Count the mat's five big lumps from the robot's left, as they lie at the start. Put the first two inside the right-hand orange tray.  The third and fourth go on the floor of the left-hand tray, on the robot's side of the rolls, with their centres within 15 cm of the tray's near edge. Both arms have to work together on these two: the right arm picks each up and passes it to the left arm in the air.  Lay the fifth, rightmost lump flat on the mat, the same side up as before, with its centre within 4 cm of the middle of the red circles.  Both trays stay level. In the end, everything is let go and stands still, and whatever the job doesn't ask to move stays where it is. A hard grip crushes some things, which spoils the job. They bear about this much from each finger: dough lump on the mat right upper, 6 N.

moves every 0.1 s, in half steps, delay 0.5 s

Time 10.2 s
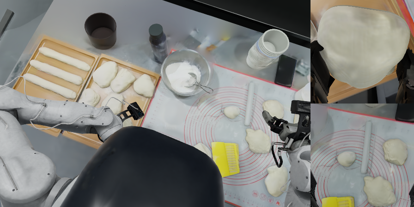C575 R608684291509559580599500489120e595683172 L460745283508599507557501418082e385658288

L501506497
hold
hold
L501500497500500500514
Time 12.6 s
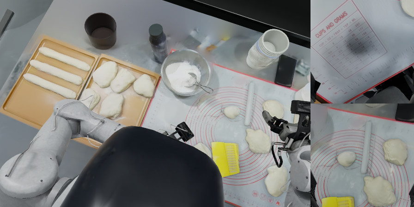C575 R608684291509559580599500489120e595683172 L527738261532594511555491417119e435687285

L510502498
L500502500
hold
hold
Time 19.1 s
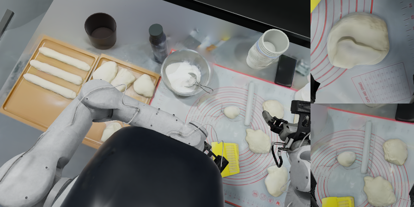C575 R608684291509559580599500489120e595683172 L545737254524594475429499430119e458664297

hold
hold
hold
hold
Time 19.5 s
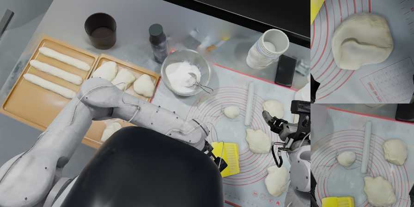C575 R608684291509559580599500489120e595683172 L545737254524593473424501435119e459663297

hold
L497514503508502505500
L496528506515502512500
L494552506525504521500
L493570511534506528500
L496574506525504521500
L497568499512502510500
L496552499
L498536494
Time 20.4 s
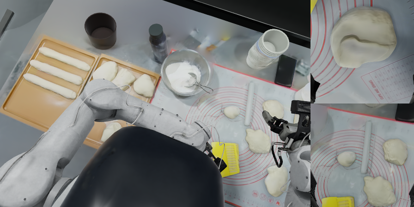C575 R608684291509559580599500489120e595683172 L544742256516597483423501436119e464663294

L499516496500500500460
L499506496500500500460
L496500495498500501460e497510497
L497500497498500501460
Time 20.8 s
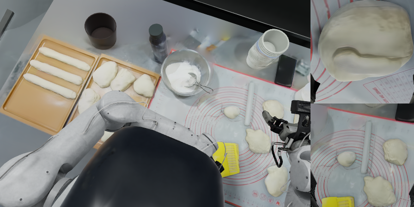C575 R608684291509559580599500489120e595683172 L544755258506600495422501438119e472665288

L497500497498498501460
L497500497500500500460
hold
hold
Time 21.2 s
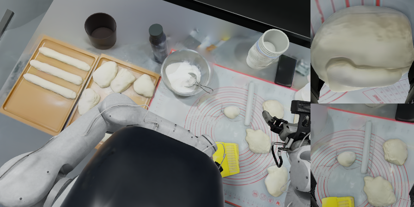C575 R608684291509559580599500489120e595683172 L544757258506600495422502438109e472666286

hold
hold
L500488500
L498476501
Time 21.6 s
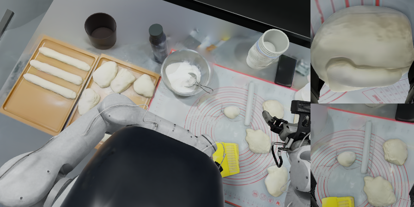C575 R608684291509559580599500489120e595683172 L544757257506600495422501438109e471667287

L501448504
L499430504500498500490
Re508488493 L461430516501476497490
Re509486490 L418442527501456497490
R502520493493494498500 L381470537500444500490e395474568
R504536488489488498500 L376486534499438498490e388472560
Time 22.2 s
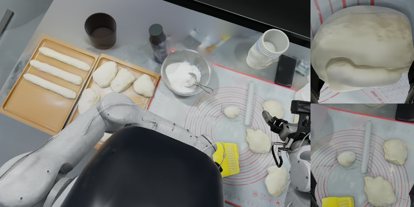C575 R608684291509559580599500489120e595683172 L542752257505600494422500438109e469666289

R508568476479478495500 L368496540502438499490
R512592468472470493500 L366496536500438500490
R516612462466464493500 L367496533498438501490
R515618458461462493500e533446498 L368498535500438500490e360478506
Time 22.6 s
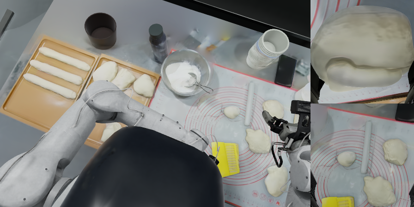C575 R608685291508560580600499491120e596681171 L528742261507600496443501418108e456662298

R517620458461462493500e538446510 L368498535499436498490e357472492
R517616460463460492500 L366496536500436500490
R516610462465464491500 L366498536500436500490
R517600464468468493500 L367498533498436501490
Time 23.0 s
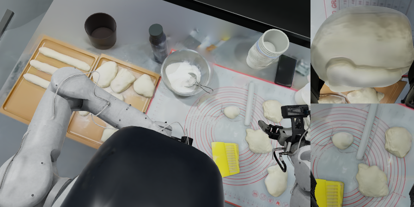C575 R609701285495573568599494513120e599677170 L502741270508600500486501401108e430659304

R511574477477476496500 L366498534498434501490
R507552485484484497500 L369496539500434500490
R502524495493492498500e512482510 L367498538500434500490
R502506499e515472501 L368498540503434501490e405436390
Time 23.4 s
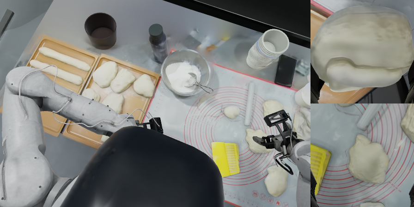C575 R612725275485589543591495542120e604671173 L475741278508600504532502405108e401653299

R507498495 L373516538503438501490
R503498497 L383534534501442502490
L423558522499466503490
L466570512501488502490
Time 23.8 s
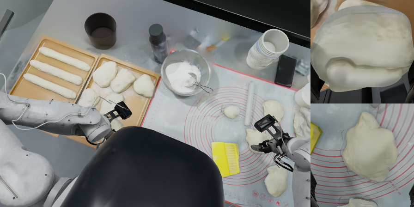C575 R613737272482594529584499555120e605673179 L449741284505600506571500429108e376644283

Re508482497 L495558498
Re508482499 L499540496
L500520500
L501508502
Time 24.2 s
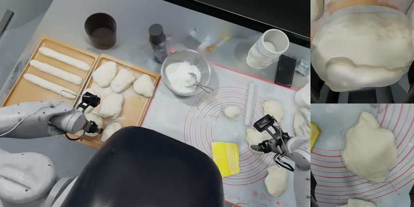C575 R613737272483594529584498555120e606670179 L427747291502600508592501460108e366637270

L499502504
hold
hold
hold
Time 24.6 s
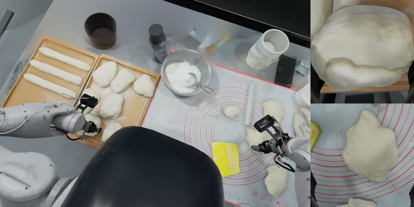C575 R614737271483594529584499554120e607668179 L427755290502600507592501461108e367640272

hold
hold
hold
R504510499492502496500 L500498500500500500514
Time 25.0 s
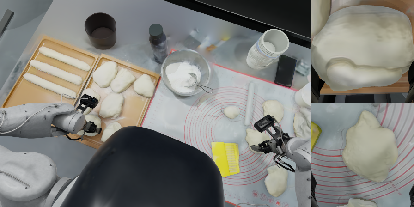C575 R613737271482594529584499554120e607668179 L427755290502600507592501461108e367640273

R508522497484502491500 L497498499500500500512
R511542496473504484500 L497484499500500500510
R517556494465506479500e494526566 L499472498
R509562501476504485495e496516553 L500454500
R506558504489500493495 L501444502
